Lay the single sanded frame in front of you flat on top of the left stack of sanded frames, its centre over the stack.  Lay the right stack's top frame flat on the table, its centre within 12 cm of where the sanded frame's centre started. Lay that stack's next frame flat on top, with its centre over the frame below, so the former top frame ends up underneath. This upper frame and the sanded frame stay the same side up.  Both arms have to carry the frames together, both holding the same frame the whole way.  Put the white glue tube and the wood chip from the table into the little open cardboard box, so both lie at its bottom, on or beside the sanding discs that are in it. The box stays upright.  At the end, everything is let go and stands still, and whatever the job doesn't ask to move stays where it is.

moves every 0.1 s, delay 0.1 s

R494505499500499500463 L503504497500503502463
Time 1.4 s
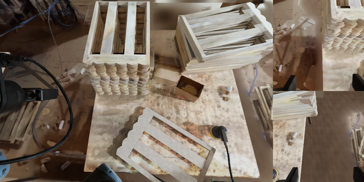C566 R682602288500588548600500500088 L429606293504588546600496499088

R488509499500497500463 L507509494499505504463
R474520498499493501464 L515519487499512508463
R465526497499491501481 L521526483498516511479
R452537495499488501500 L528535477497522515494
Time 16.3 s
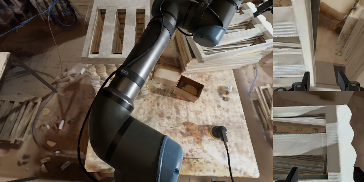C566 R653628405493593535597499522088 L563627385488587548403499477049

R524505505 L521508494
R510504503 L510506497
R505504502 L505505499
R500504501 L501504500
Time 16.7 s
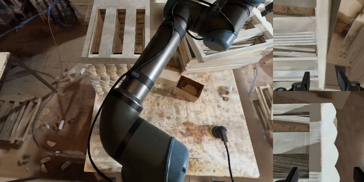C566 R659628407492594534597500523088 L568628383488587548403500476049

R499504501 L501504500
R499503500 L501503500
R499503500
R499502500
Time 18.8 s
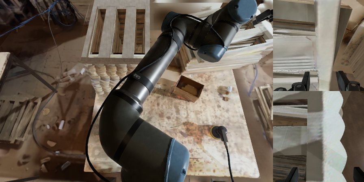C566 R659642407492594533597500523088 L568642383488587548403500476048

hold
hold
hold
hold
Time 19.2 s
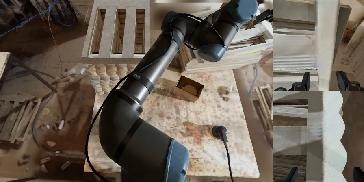C566 R659642407492594533597500523088 L568641383488587548403500476048

R500500500500499500460 L500500500500500500460
R500500500500499500460 L500500500500500500460
R500500500500500500460 L500500500500500500460
R501500500500500500460 L500500500500500500468
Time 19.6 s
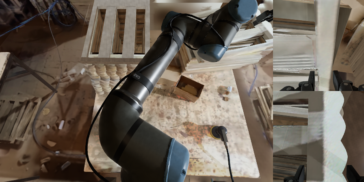C566 R659642407492594533597500524062 L568641383488587548403500476021

R500500500500500500460 L501500500500500500480
R500500500500500500460 L501500500500500500480
R500494500500500500460 L501494500500500500480
R500488500 L501489500
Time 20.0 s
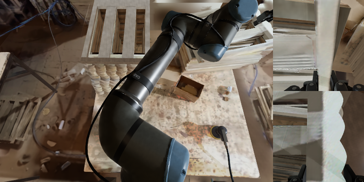C566 R659642407492594533597500524062 L568641383488587548403500476021

R497481491 L498482488500499500490
R493478483500498500490 L495481476500498500490
R486481467500496500490 L489484454500496500490
R482484459500494500490 L487487443500495500490
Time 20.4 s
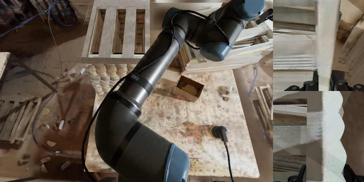C566 R657636403492594533597500525062 L567635378487587548403500475021

R478491450500494500490 L483494432500494501490
R477491450501494500490 L482494432500494501490
R473494449501494500490 L479497430500494501490
R473494450501493500490 L479497431500494500490
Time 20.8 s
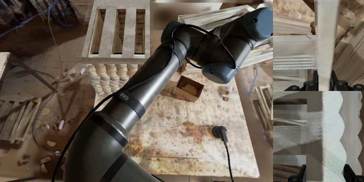C566 R649633383489594532594500533062 L561632351483587546406499467021

R469495451501493500490 L476498432500493500490
R467495452501493501490 L474498433500493500490
R462496453500494501490 L470498435500493500490
R460496454500494500490 L467499436500494500490
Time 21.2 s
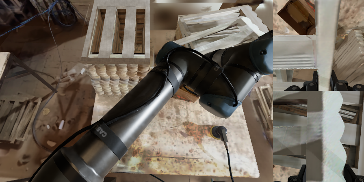C566 R639633368487594531592500540062 L554631329480587545408500460021

R455496456501494500490 L463499438500494500490
R452495458501493500490 L460499439500494501490
R447496462501493500490 L456498442500493501490
R444496463500493500490 L453499445500493501490
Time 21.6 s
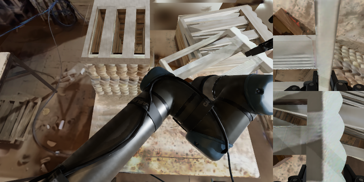C566 R620632350484594530588500548062 L539631303476587543412500452021

R440498466500493500490 L450500448500493500490
R439499467500493501490 L449501449500493500490
R436502468501493500490 L447504450500493500490
R436504469501493500490 L447507451500493501490
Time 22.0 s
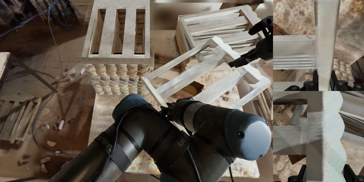C566 R598632337481594528583500555062 L521631284473587541417500444021

R435509471501493500490 L447512452500493501490
R436514472500493501490 L449516453500492501490
R439525472500492500490 L454526452500492500490
R443532473500492500490 L459533452500491500490
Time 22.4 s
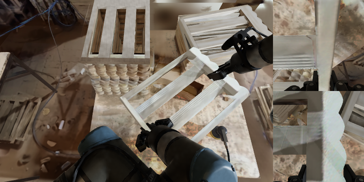C566 R575637326479594526578500563062 L503636266469587538423500437021

R452543474500491500490 L469544453500492500490
R459549475500492500490 L476550455500492501490
R470556477500492500490 L487557458500492501490
R475559479500492500490 L492560460500492501490
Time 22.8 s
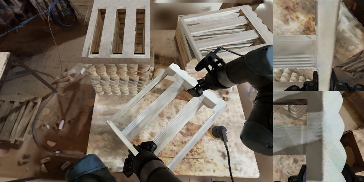C566 R561652318477594524572500570062 L495651251466587535429500430021

R483562481500492500490 L500562464500492500490
R486563482500492500490 L503564465500493500490
R491563483500493500490 L507564468500493501490
R493563483500494500490 L508564470500494501490
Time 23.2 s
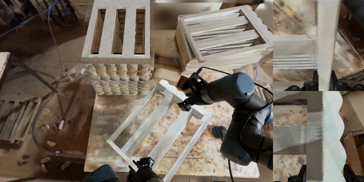C566 R555674311474594522564500576062 L495673238463587532436500423021

R495555487500495500490 L507556477500495501490
R496547490500496500490 L505548482500496500490
R497533495 L502534490
R498524496 L500525494
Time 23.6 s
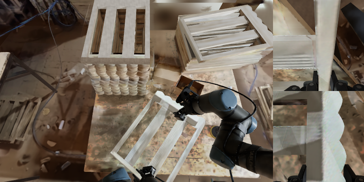C566 R553694307473594520560500580062 L498692230461587530441500420021

R499511499 L499512498
R499504499 L499506499
hold
hold
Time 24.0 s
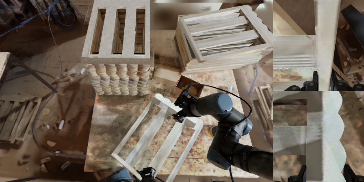C566 R553698306473594520559500580062 L499697229460587529441500419021

R499504500 L499505500
R499508500 L499509500
R499511500 L499512500
R500510500 L499511500
R500508500 L499509500
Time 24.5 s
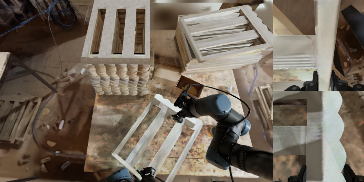C566 R553702306473594520559500580062 L498700229460587529441500419021

R499506500 L499507500
R499503500 L499504500
hold
hold
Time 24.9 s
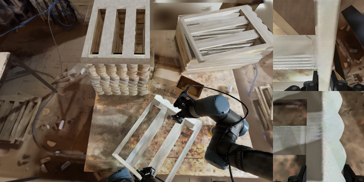C566 R553703306473594520559500580062 L498702229460587529441500419021

hold
R500499500500500501526 L499500500500500501528
R500499500500500501526 L499500500500500501528
R500500500500499500526 L500500500499500501528
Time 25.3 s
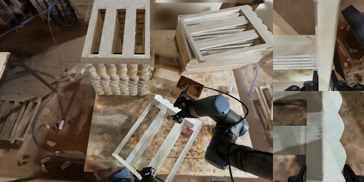C566 R553703306472594520559500581069 L498702229460587529441500419029

R501500501500500499519 L501500500500500500519
R501493501501500500507 L501493500500500500507
R501485501 L500485501
R508469504500501500500 L505472511500501500500
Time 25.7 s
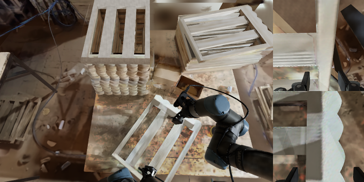C566 R553701306472594521559500580088 L498700229459587529441500419049

R514458508499502499500 L510464521499503499500
R528449516499505500500 L519461542499505499500
R537448521500507500500 L524464555499507499500
R545449525500508500500 L528467565499508499500
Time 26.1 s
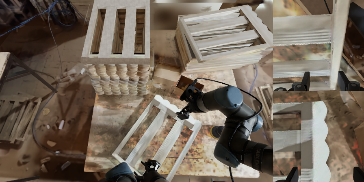C566 R562685311474594521564500577088 L504687241462587530437500423049

R545451526500508499500 L529469565499509499500
R546454528500509500500 L529470566499509500500
R546455529500509500500 L529470565500509500500
R547456531500509500500 L528469565500508500500
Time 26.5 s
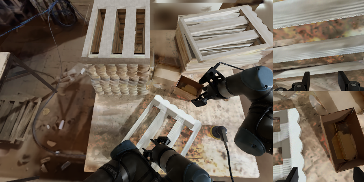C566 R578668321477594524572500569088 L514676265466588534428499430049

R547457532499508500500 L527468565499508499500
R548458533499508500500 L527468566499508499500
R548459534500508500500 L526467565499509500500
R548461536500508500500 L526467564500509500500
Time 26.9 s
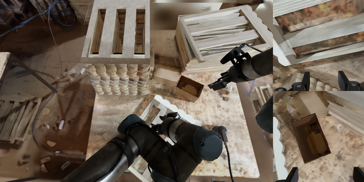C566 R593655331480595525578500562088 L522666286470588536422500437049

R548463538500508500500 L526467564500509500500
R548467542500509500500 L527469565500508500500
R547472543500509499500 L528470566500508500500
R546477547500509500500 L529472566500509500500
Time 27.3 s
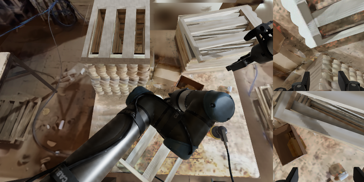C566 R612640348483595527585500552088 L533652313475588540415500447049

R547480549500508500500 L529474566500509500500
R546485551500508500500 L530477566500509500500
R545488552500508500500 L531478567500509500500
R544492555500509500500 L532481567500509500500
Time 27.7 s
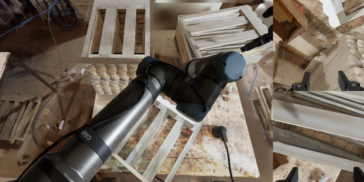C566 R629633366486595529590500543088 L544643338480588543410500457049

R544495557501509500500 L533482568500509501500
R543499558501509500500 L533485568501509501500
R543501559501508500500 L533486568501509501500
R540504557500508500500 L532489564501508500500
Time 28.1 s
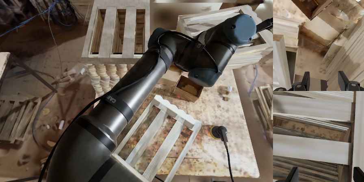C566 R642632385489594532594500533088 L554637359484588545406500466049

R537505555500508500500 L531491561500507500500
R529506544500506500500 L525494549500506500500
R524505535500505500500 L520496539500505501500
R515505522 L512498524500504501500
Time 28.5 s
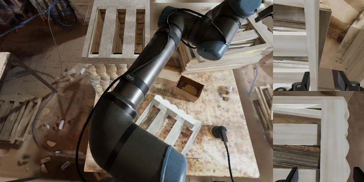C566 R654633404492594533597500525088 L564634380488587547403500475049

R510504516 L508499517
R505503507 L503501507
R502502503 L501501503
hold
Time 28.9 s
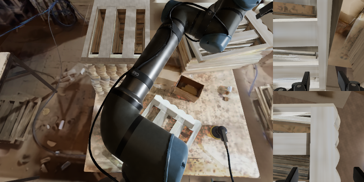C566 R658634409493594533597500523088 L567633386488587548403499477049

hold
hold
hold
R500506500 L500503500
R500510500 L499508500
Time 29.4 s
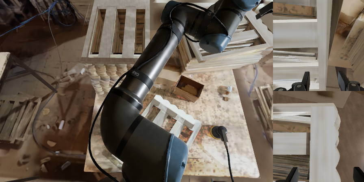C566 R658634409493594533597500523088 L567634386488587548403499477049

R500519500 L499518500
R500524500 L499524499
R500524500 L500524499
R500519500 L500520499
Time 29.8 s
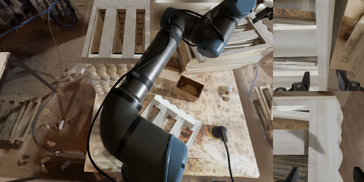C566 R658642409493594533597500523088 L567642386488587548403499477049

R500513500 L500513500
R500511500 L500510500
R500505500 L500504500
R500503500 L500502500
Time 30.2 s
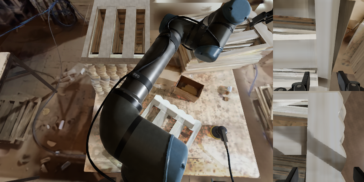C566 R658646409493594533597500523088 L567646386488587548403499477049

hold
hold
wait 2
R500499500501501500460 L500500500501500500460
R500500500500501500460 L500500500501500500460
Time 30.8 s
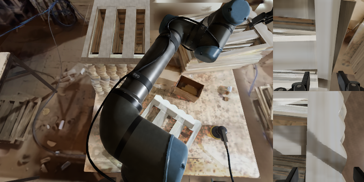C566 R658647409493594533597500523087 L567646386488587548403499477048

R500499500500501500460 L500500500500500500460
R499497500500500500460 L501499499500500500468
R500500501501500500460 L500500500500500500480
R500500500500500500460 L500502500500500500480
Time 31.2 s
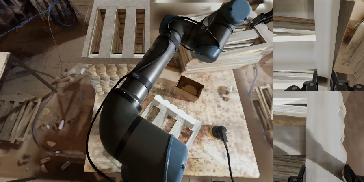C566 R658647409493594533597500522062 L567646386488587548403500477021

R500499500500500500460 L500500500500500500480
hold
hold
hold
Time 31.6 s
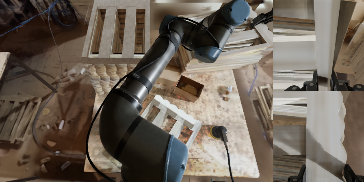C566 R658647409493594533597500522062 L567646386488587548403499477021

hold
R499494499 L500494500
R499487499 L500487499
R494480491500499500490 L495480487500499500490
R489476484501497500490 L491477476500497500490
R480481469501495500490 L483482455500495500490
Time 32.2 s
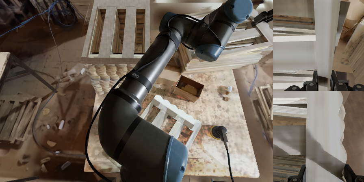C566 R656642406492594533597500523062 L566641382488587548403499476021

R475488462500494500490 L480488444500494500490
R469496453500493500490 L475495432500493500490
R469496453500493500490 L475496431501493500490
R468498451500493500490 L475499429501493500490
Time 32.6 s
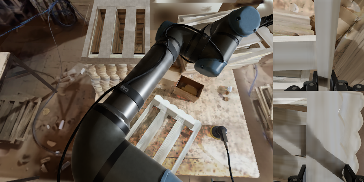C566 R648639393490594532595500530062 L559639363484587546405499469021

R468498451500493500490 L475498430501493500490
R468499450501493500490 L476499430500493500490
R468499450501493500490 L476499430500493500490
R468499449500493500490 L476499429500493500490
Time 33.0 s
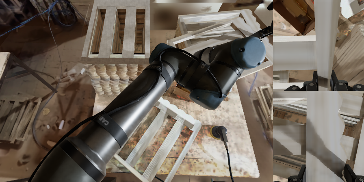C566 R636639375487594531592499538062 L551638337480587545408499461021

R468499449500493500490 L476498429500493500490
R468498448500493500490 L477498429500494500490
R468498448500493500490 L477498429500494500490
R468498448500493500490 L477498429500494500490
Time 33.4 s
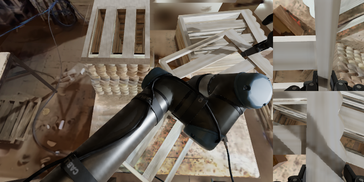C566 R623639353484594530588500547062 L542638307476587543412499453021

R467498448500493500490 L477499429500493500490
R467500448500494500490 L477500429500493500490
R466501448500494500490 L476502429501493500490
R464504449500493500490 L475505429500493500490
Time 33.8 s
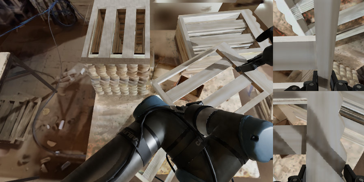C566 R613639337482594528584500554062 L535638284473587541416500446021

R462506450501493500490 L475507430500492500490
R459513453501492500490 L473513431500492500490
R457518455500492500490 L472518433500492500490
R452528462500491500490 L469528439500492500490
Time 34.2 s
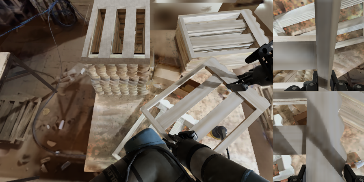C566 R597643316479594527578500563062 L525642256469587538422500437021

R450534467500491500490 L468535444500491501490
R448544477500491500490 L467545454500491501490
R448549483500491500490 L468549462500491500490
R449555491500491500490 L468554472500491500490
